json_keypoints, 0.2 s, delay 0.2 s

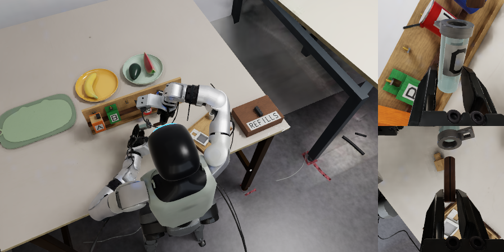R 291 -49 141, 9 23 -97, 91 -41 -2, 12. L 330 39 89, 90 -43 -7, -27 -43 -86, 24. Camera -331 101 1104, 49 -21 -84, -38 -93 1
{"right": {"points": [280.9, -76.8, 257.1, 276.5, -42.1, 141.2, 305.8, -55.2, 140.6]}, "left": {"points": [221.4, 90.3, 97.2, 323.8, 29.9, 70.2, 335.5, 48.6, 108.0]}}

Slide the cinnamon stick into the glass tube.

{"right": {"points": [281.6, -72.8, 263.7, 285.0, -38.0, 148.4, 303.3, -45.9, 148.3]}, "left": {"points": [221.4, 90.3, 97.2, 327.0, 34.9, 80.5, 332.3, 43.5, 97.7]}}
